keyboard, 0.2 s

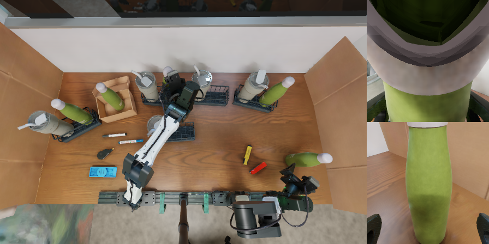R 556 822 -13, 68 21 71, 72 1 -69, 90. L -63 700 394, -39 36 84, 90 -4 43, 64. Camera 981, 0 96 27, 100 0 0

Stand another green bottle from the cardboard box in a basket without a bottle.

L> d1 f14 w2 k1 j1 x40
